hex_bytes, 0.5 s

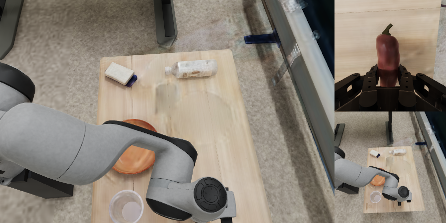R 81 869 78, 0 100 -1, 1 -1 -100, 31. Camera 931, -1 89 45, 100 1 0

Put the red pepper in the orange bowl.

7FE8037F7800800800FF1
